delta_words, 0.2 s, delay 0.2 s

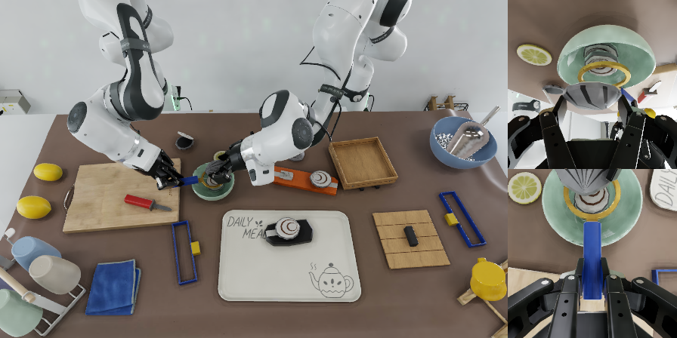R -216 805 535, 48 87 11, 24 -1 -97, 20. L -106 787 570, -64 72 25, -36 1 -93, 68. Camera 891, 1 81 58, 100 -1 0

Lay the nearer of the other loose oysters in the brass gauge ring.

R right 0 close 20 L left 13 down 9 near 11 ccw 3 tipleft 1 close 41
